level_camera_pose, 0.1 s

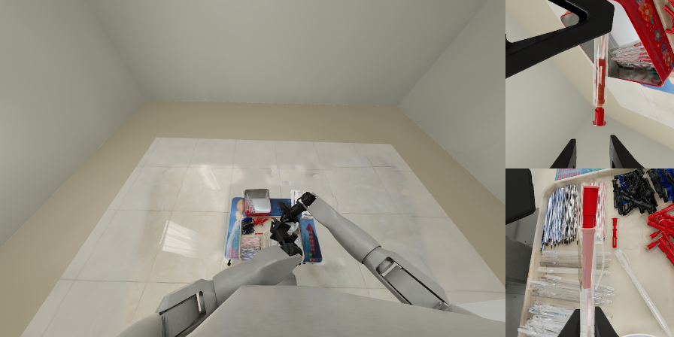R 175 856 258, -64 69 -33, -7 38 92, 9. L 121 798 241, -22 57 79, -53 61 -59, 22. Base. Camera 1029, 0 80 60, 100 0 0
R544714314436569467493538592009 L530699310478557579447561441022 B500500500

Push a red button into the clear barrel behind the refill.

R544714314436569467493538592000 L525698307478557579447562441022
